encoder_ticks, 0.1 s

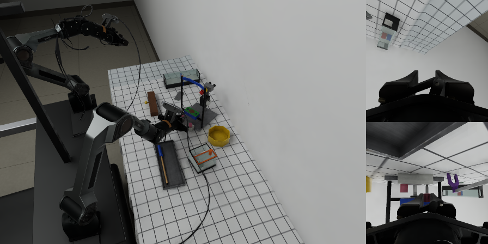R joints 40 123 -61 -3 -36 0, 414 57 53, 69 61 -40, -66 75 0, 13. L joints 21 48 -42 4 36 -16, 236 423 254, 66 40 -63, -56 82 -7, 27. Camera 199 -694 836, 20 67 -72, 96 -28 0
2505,3450,1355,2017,1635,2043,13,2292,2598,1572,2097,2453,1871,27

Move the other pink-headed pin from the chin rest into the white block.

2506,3465,1352,2020,1623,2041,0,2292,2598,1572,2097,2453,1871,28
